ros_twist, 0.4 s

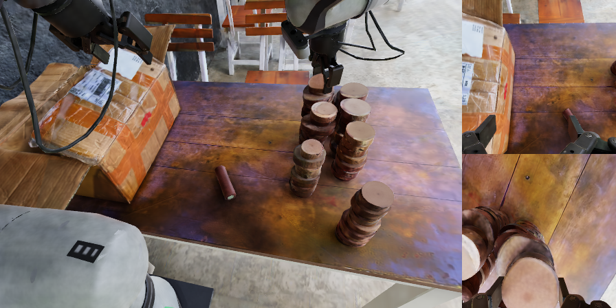R 598 -36 181, 11 -7 -99, 90 43 7, 65. L 350 339 385, 47 -1 -88, 0 -100 2, 88. Camera -38 25 617, 61 23 -76, 22 -97 -11

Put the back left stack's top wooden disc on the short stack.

right_twist: {linear: {x: 0.000, y: 0.000, z: 0.000}, angular: {x: 0.00, y: 0.00, z: 0.00}}
right_gripper: {position: 0.024}
left_twist: {linear: {x: 0.000, y: 0.000, z: 0.000}, angular: {x: 0.00, y: 0.00, z: 0.00}}
left_gripper: {position: 0.088}
